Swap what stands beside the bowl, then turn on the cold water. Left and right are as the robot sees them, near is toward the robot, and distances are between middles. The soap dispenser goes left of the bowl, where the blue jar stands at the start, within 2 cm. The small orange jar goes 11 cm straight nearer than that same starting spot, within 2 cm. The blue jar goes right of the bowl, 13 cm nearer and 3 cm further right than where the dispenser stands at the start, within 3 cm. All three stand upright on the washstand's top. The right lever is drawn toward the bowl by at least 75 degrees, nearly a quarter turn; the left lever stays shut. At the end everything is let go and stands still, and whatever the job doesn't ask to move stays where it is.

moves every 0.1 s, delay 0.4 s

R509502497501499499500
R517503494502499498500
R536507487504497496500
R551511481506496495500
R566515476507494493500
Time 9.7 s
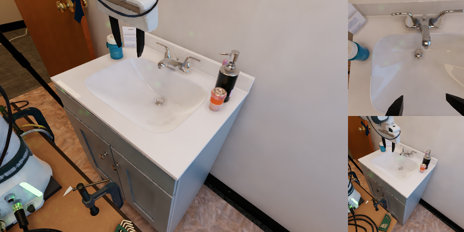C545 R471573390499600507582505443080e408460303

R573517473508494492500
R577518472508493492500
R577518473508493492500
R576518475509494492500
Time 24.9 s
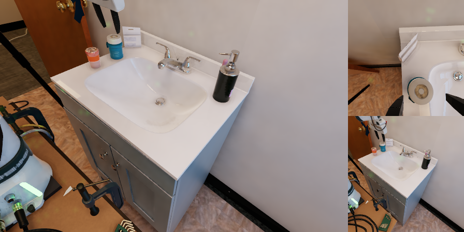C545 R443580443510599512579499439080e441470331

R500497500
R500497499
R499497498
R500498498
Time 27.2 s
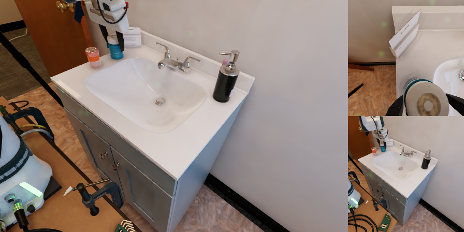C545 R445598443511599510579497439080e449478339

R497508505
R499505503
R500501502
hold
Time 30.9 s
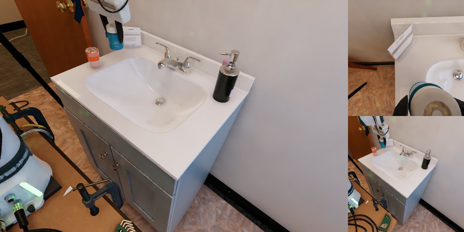C545 R447588441508599511579500439063e446473333

R512499486500501500490
R525498469500502500490
R535498455501503499490
R544498442501504498490
R551498434501505497490
R552499433501505495490e396476496
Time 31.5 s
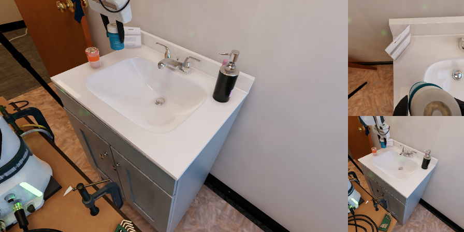C545 R450587438507599510579501438063e444471330

R542501449500504493490e405484508
R546500449500504489490e411491513
R551495449500504488490
R559492445501504490490
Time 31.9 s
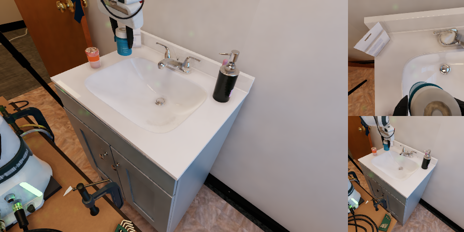C545 R460586424501599511576506436063e437466323

R563491444501504493490
R563493445502504496490
R562497447502504498490
R561500448503504498490
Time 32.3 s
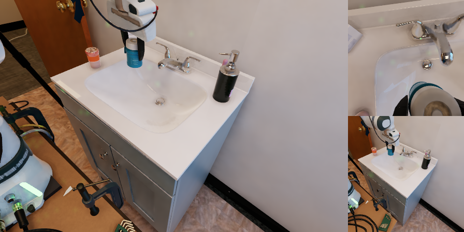C545 R473587407504600509574503432063e417463324

R563503450502504499490
R563505451502504499490
R565508454502504500490
R568511457502503501490
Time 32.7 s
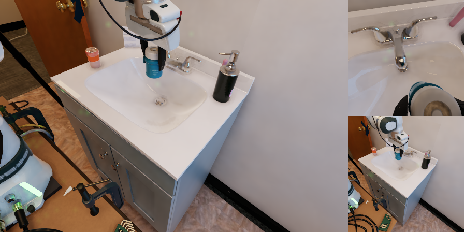C545 R496585386509599508570499428063e413462323

R570512462503502502490
R571514465504502502490
R563520472505502502490
R555526478505501502490
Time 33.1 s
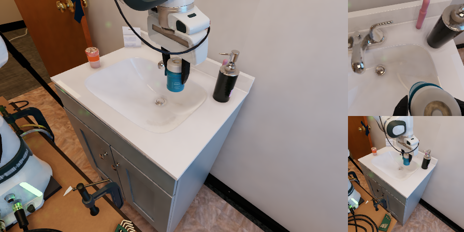C545 R511584370512599506565497424063e418462320

R541535488504501502490
R530542496503501502490
R519541504503501501490e549519485
R512537509503501501490e540517491
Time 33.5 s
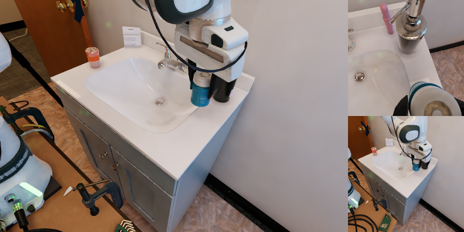C545 R529585356512599506563497422063e432463314

R508531511
R506526510
R506520509
R506517507
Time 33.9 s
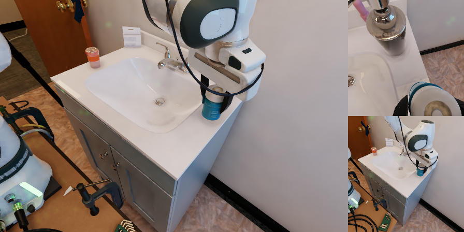C545 R537594351511599508562500422063e445467307

R506516507
R506515507
R506515507
R506515507
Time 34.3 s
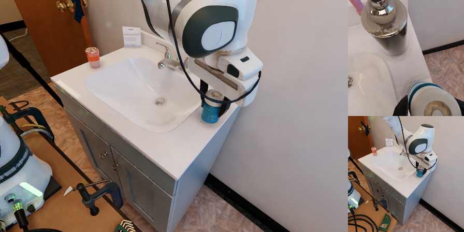C545 R537596352510599508562500422063e448468307

R505515506
R503513504
R502509502
R501503501
hold
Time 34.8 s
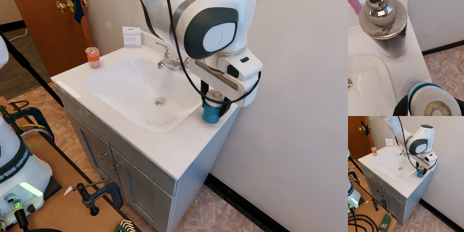C545 R538598353511599508562500421063e450469307

R498497499
R497498499
R498498498
R498498498
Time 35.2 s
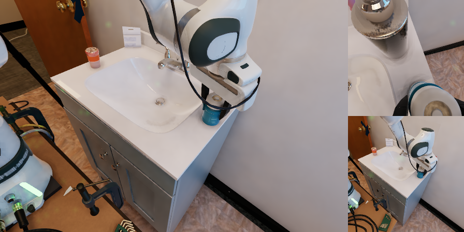C545 R539601354510599510562501421063e453471306

R498498498
R498498498
R498498498
R498498498
R498498498499500500519
R498498498499500500519
R498498498499500500515
R497497498
R497489498
